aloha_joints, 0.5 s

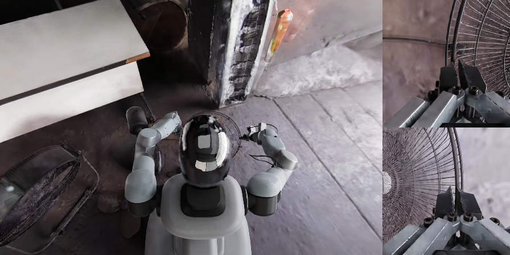R joints -18 56 -35 29 78 -33 -24, 580 -331 88, 38 39 -84, -5 -90 -44, 4. L joints 1 -83 74 -24 -122 41 -13, 596 99 88, 11 -19 -98, 1 -98 19, 5. Camera -190 41 1591, 50 -1 -87, -1 -100 0
[0.011, -1.445, 1.283, -0.415, -2.132, 0.723, -0.232, 0.06, -0.311, 0.984, -0.607, 0.509, 1.370, -0.576, -0.417, 0.05]

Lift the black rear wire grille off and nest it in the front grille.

[0.016, -1.459, 1.300, -0.386, -2.135, 0.724, -0.219, 0.00, -0.303, 0.999, -0.611, 0.487, 1.368, -0.576, -0.429, 0.00]
